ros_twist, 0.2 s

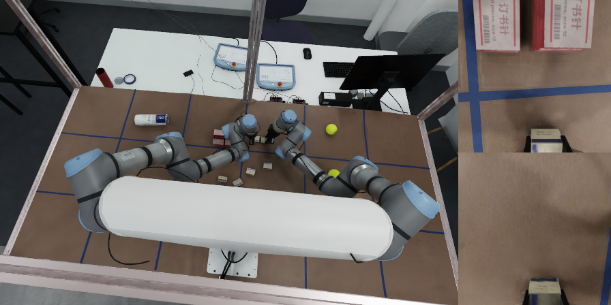R 683 -158 25, 0 27 -96, -100 2 1, 36. L 681 -66 27, 18 -15 -97, 98 0 19, 36. Camera -162 29 1573, 43 3 -90, 9 -100 1

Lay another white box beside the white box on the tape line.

right_twist: {linear: {x: 0.008, y: -0.004, z: 0.011}, angular: {x: 0.00, y: -0.01, z: -0.01}}
right_gripper: {position: 0.051}
left_twist: {linear: {x: 0.000, y: 0.000, z: 0.000}, angular: {x: 0.00, y: 0.00, z: 0.00}}
left_gripper: {position: 0.052}
